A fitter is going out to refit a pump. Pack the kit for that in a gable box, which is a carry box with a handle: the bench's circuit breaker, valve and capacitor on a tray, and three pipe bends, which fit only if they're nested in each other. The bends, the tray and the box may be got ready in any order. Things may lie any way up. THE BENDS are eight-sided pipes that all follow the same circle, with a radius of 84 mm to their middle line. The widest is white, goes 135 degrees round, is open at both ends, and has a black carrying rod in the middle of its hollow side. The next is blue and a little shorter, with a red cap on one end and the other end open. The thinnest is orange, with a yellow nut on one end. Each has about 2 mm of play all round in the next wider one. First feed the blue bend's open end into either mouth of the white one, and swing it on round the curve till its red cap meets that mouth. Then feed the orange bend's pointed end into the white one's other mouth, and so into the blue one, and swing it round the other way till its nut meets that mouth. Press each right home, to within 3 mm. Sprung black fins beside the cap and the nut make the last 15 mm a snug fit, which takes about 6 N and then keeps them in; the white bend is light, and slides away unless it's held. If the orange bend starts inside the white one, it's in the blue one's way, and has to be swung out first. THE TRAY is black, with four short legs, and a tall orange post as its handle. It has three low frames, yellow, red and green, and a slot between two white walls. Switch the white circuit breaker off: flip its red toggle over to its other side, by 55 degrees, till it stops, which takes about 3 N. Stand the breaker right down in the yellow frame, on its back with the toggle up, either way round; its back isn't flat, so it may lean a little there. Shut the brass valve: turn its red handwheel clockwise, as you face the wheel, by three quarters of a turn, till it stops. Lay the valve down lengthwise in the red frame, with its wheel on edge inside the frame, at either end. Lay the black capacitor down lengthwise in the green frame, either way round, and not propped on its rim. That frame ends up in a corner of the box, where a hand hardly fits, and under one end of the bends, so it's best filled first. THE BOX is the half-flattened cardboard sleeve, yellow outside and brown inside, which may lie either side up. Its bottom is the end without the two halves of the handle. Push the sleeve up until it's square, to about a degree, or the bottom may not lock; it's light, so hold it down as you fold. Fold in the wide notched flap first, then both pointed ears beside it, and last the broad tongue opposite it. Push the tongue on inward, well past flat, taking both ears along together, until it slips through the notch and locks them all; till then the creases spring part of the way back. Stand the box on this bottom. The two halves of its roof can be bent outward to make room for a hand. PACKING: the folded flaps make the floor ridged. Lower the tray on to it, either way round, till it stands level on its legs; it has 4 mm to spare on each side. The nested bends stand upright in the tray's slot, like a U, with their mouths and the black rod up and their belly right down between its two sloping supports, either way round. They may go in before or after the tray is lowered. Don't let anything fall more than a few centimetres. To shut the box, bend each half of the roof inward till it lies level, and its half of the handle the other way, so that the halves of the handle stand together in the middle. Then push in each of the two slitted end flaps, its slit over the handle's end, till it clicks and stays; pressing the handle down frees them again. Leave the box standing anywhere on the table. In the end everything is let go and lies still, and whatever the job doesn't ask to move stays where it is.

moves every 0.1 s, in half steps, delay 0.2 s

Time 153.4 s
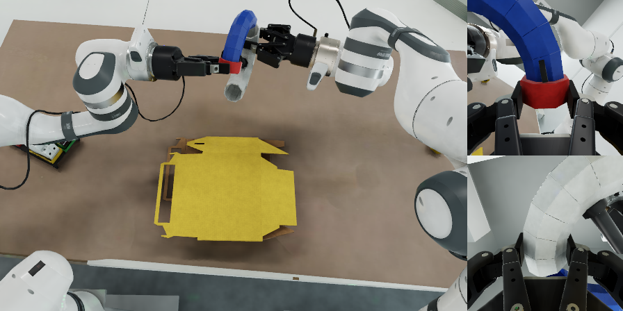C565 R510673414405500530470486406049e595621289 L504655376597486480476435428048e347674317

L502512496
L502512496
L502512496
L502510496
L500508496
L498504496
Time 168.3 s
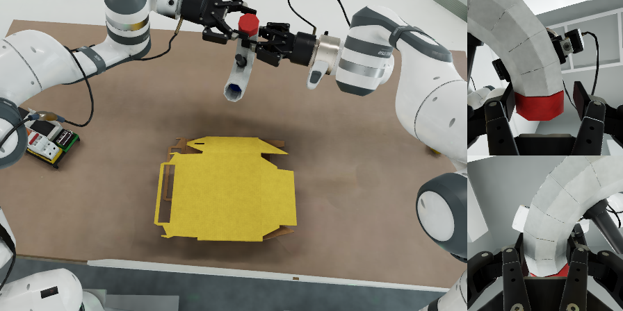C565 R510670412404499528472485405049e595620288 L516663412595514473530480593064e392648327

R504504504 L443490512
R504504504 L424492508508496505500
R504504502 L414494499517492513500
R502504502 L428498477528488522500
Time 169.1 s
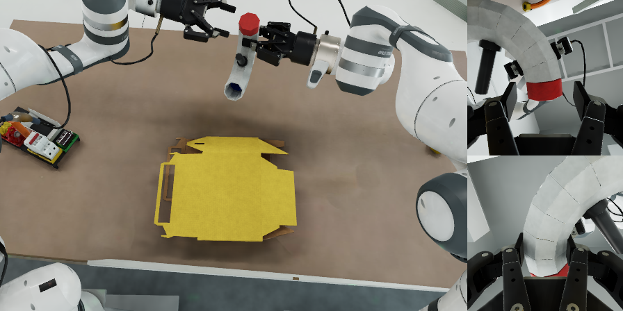C565 R510670413404500529471485405049e595620288 L504664414596524483523471593064e384640320

R504506500 L485526429537482539486
R504506500 L485530435535482539500e558388361
R504506500 L485530439535482539500e577398358
R504506500 L494532446531486536500
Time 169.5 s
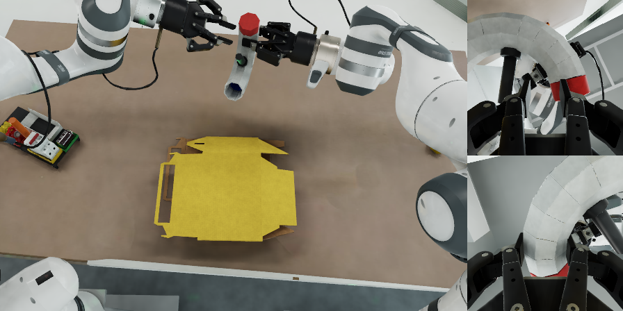C565 R510670413404500529471485405049e595620288 L503666406591542498521457588035e384624305

R504506500 L502534454527488534500
R504506500 L514534467518492525500
R502506500 L521528480511496513500
R502504500 L519514490506498506500
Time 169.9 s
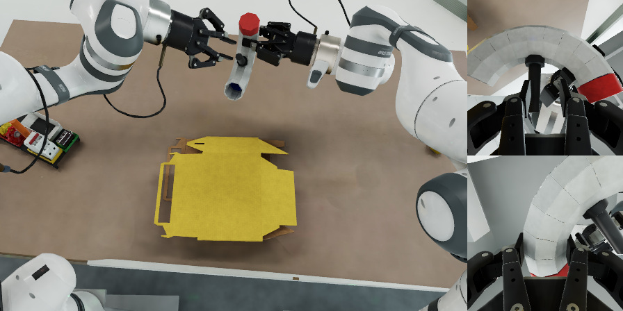C565 R510670413404500530471485405049e595620288 L503671398583555511523449583035e392614291

R502504498 L522506496
L522502502
L526498502
L528498502
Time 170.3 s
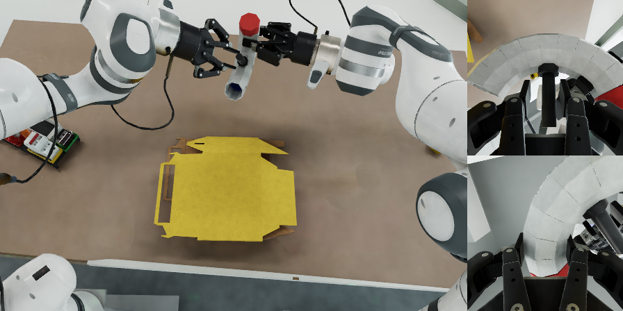C565 R510671413405500530470485406049e595620288 L505676397579559515524447582035e396612288

L526494500
L526494502500504494500
L526496502500504494500
L526496504500504494500
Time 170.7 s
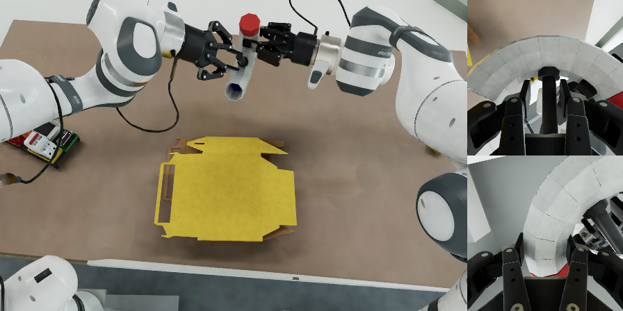C565 R510671413405500530470485406049e595620288 L507678397578560516524447581035e397613289

L524494502498504494500
L520492502498504494500
L518488503500504496500
L516486503500504496500
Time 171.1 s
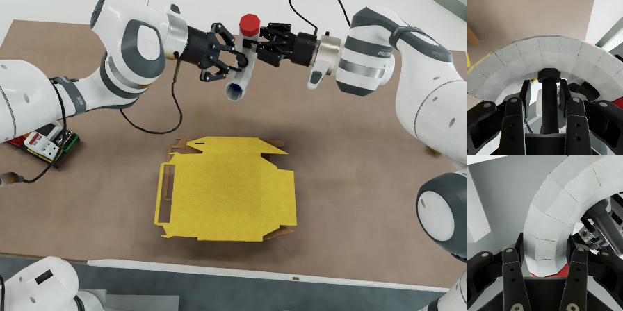C565 R511671413405500530470485406049e595620288 L509679397579560516524447581035e397613290

L516486503500504496500
L516486503500504496500
L516486503500504496500
L516486503498504496500
L516486501498504496500
L516484501498504494500
L516484501498504494500
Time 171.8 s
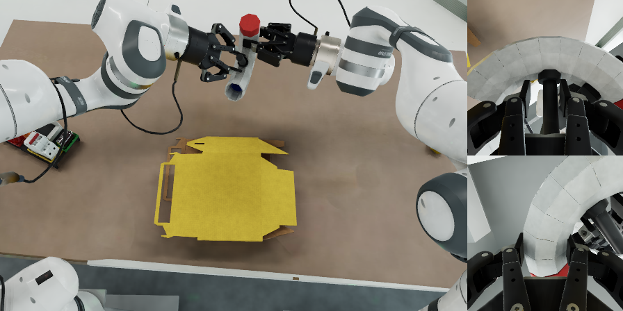C565 R511671413405500530470485406049e595620288 L509679397578560516524447581035e397613291

L516484501498504494500
L516484501498504494500
L516484501498504494500
L516484501498504494500
L514482503500504494500
L510486503
L506490502
L504494500
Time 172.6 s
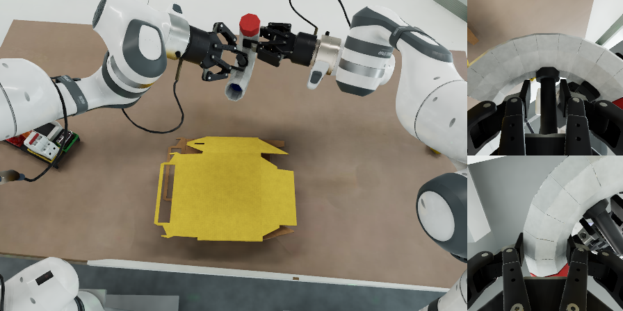C565 R511671413405500530470485406049e595620288 L510678397579559516524446581035e396614292

L504494498
L506492498
L504494498
L504494498
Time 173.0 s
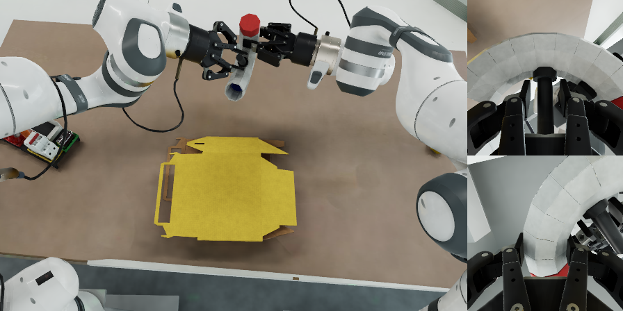C565 R511671413405500530470485406049e595620288 L510678398580558515523446581035e396614292

L502496498
L502496498
L502496498
L502496498
L502496498
L502496498
L502496498
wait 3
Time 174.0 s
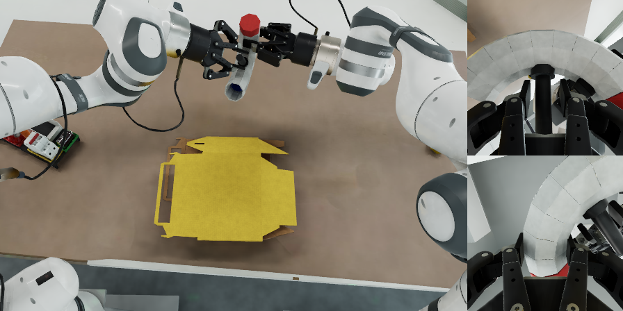C565 R511671413405500530470485406049e595620288 L511677398580558515524446581035e396614293

hold
hold
L498502498498500502465
L498502498498500502465
L498500500498500500466
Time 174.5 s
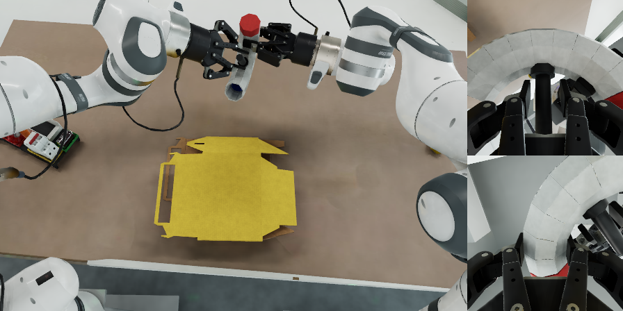C565 R511671413405500530470485406049e595620288 L511677397580558515524446581035e396614293

L498500502500498500481
L498500502500498500483
L498500502500498500483
L498500502500498500483
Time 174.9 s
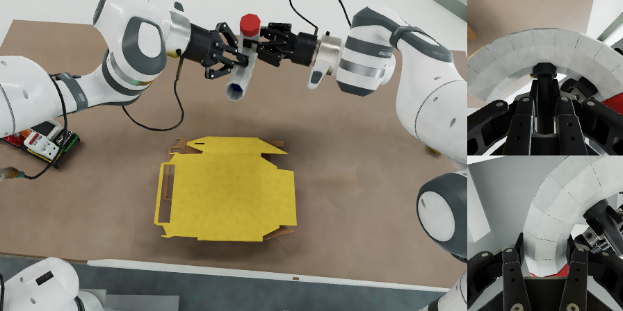C565 R511671413405500530470485406049e595620288 L511677397580558514524447581017e396614293

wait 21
R498500500500500500517
R498500500500500500517
R498500500500500500517
R498500500500500500513
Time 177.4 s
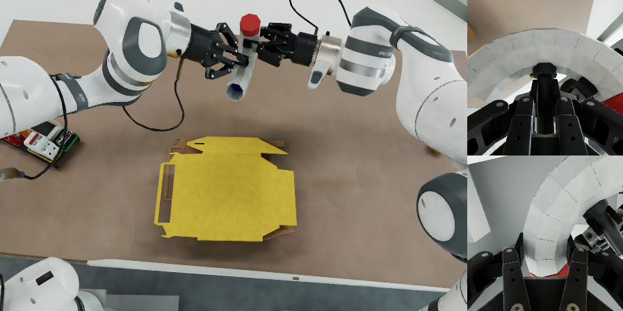C565 R511671413405500530471485406051e595620288 L511678397580558514524447581017e396614293

L504500494
L505498492
R502502504 L505498492
R502502504 L505498492
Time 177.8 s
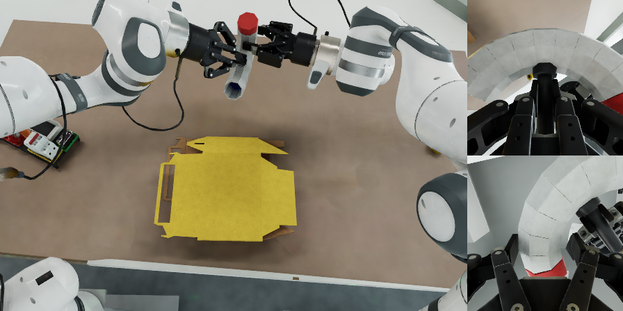C565 R510671413404500529471486405066e595620287 L510678398580558516523447581017e396614293

R502502504 L505498492
R502502504 L505498492
R502502504 L505498492
R532502496 L505498492
R561502485 L506498494
R559500483 L504496496
R574502476502500496500 L502496498
R580504470503500490500
R572504470503500488500
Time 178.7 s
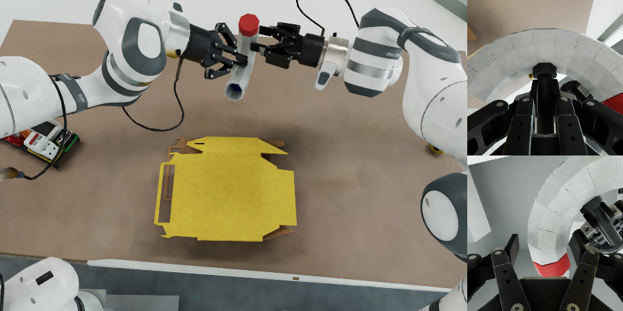C565 R515672412405500530471485406066e596619287 L510678397580558515523447582017e396614293

R576508468505500482500
R580516466506498477500
R586520465508496471500
R566514473506498479500
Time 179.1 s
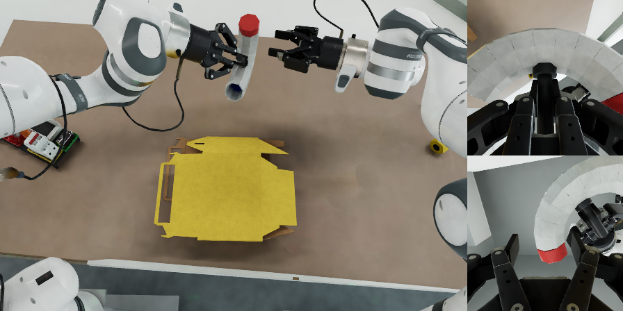C565 R526673410405506530470489405066e599617283 L510678397580558515523447582017e396614293

R566516473506496479508
R570522471508496477508
R580528470510494471508
R562520477508496479500
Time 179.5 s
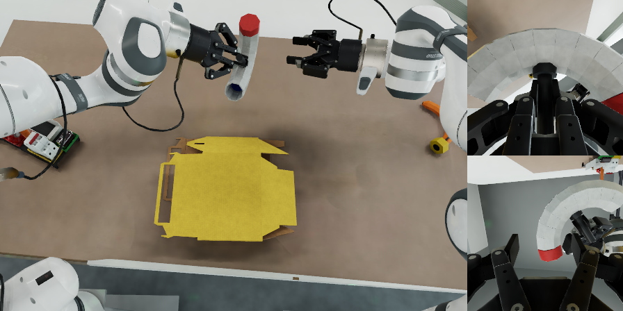C565 R539677406406520528470496405070e601614278 L511678397580558514524447581017e396614293

R566518475508496479500
R570522473508494475500
R580528470510492471500
R562518477508494479500
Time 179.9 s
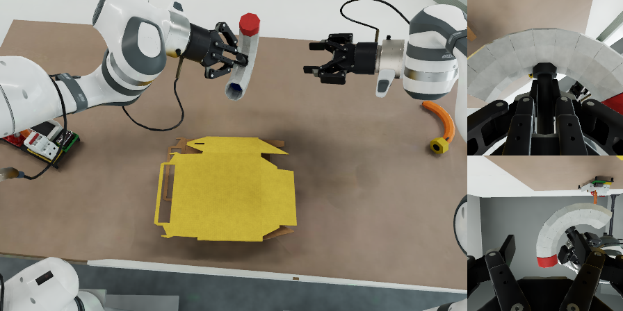C565 R549681403409531527473503404074e603612276 L511677397580558514524446581017e396614293

R564516477508494479500
R570522475508492477500
R580528472508490473500
R562518477506492479500
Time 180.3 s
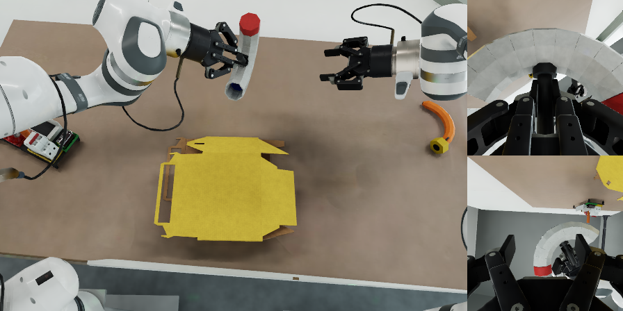C565 R559684401412541526476508403074e604611274 L511677397580558515524446581017e396614292

R564518477506490479500
R568522475508488475500
R580526472508488473500
R561516479507490481500
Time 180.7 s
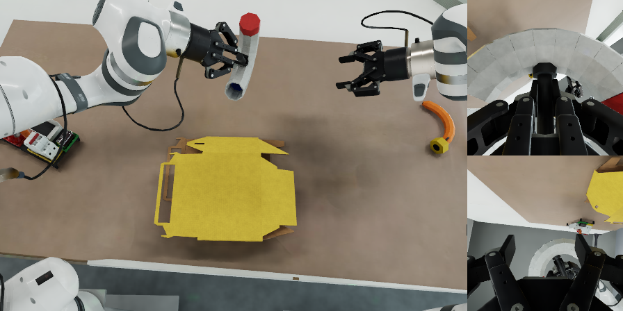C565 R571689397418553523482514403074e605611272 L511677397580558515524446581017e396614292

R565516479506490479500
R570520477506488477500
R580524476506486473500
R561514481506490479500
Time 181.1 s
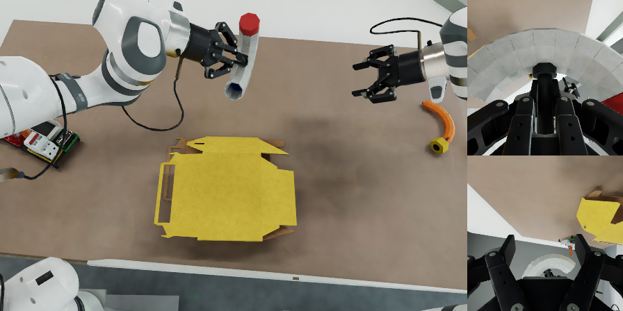C565 R582693394425563520489518402074e607610271 L511677397580558515524446581017e396614292

R563514483506488479500
R569518481506486477500
R581524480506484473500
R563516487504488480500
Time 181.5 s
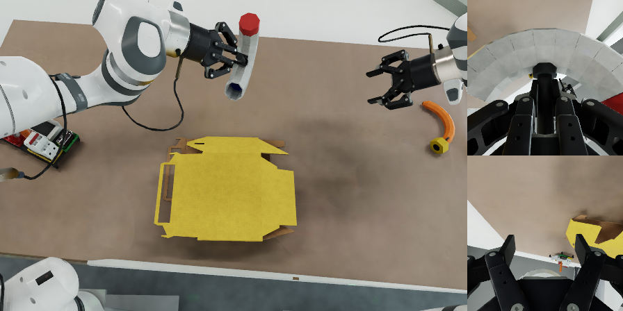C565 R593697391432571517496520402074e608610270 L510677397580558515524446581017e396614292

R565516489504488480500
R571518489504486476500
R583522486504484472500
R566514493504488480500
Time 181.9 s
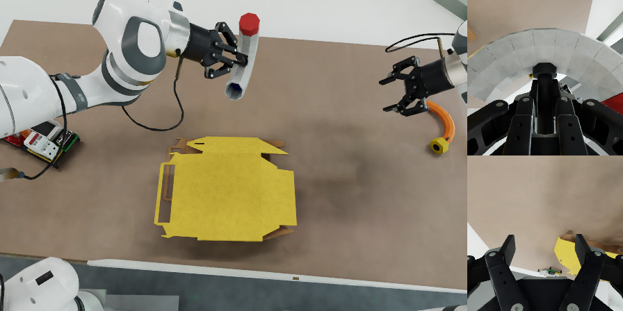C565 R603701387440579513505521402074e608610269 L510677397580558515524446581017e396614292

R568516495504486480500
R574520494504484476500
R586526493504482472500
R566520501504486480500
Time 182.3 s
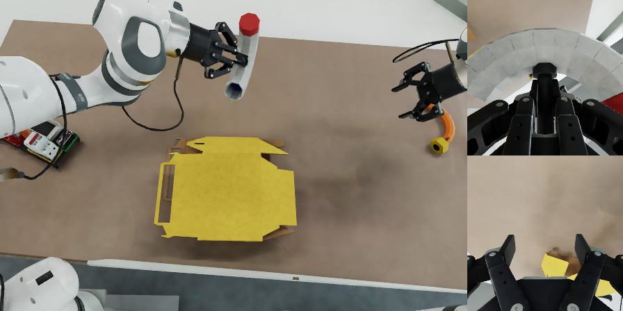C565 R614704383449586510514519403074e609610269 L510677397580558515524446581017e396614292

R568522501504486480500
R578526498502484476500
R590532495502482472500
R568528501500486480500
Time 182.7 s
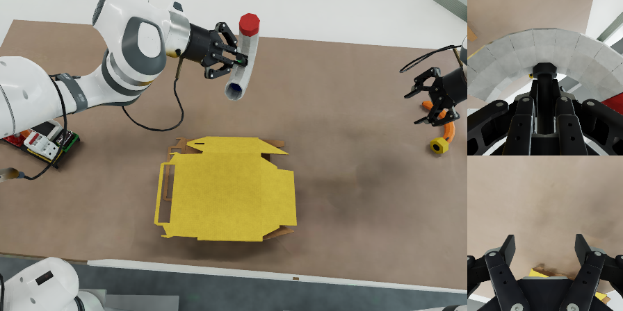C565 R624707380460591507524517404074e610610269 L511677397580558515524446581017e396614292

R570530501500486480500
R578534498500484478500
R590538497500480474500
R570532501498484480500
